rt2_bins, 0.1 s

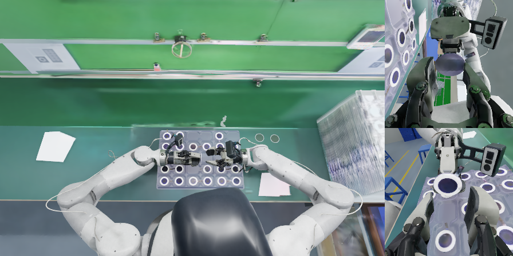R 356 -35 123, 1 100 -1, 99 -1 -17, 42. L 354 5 124, 2 -100 -2, 17 -1 99, 35. Camera 70 37 1108, 40 0 -92, 0 -100 0

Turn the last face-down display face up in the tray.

0 128 128 128 128 128 128 170 128 128 128 128 128 128 198
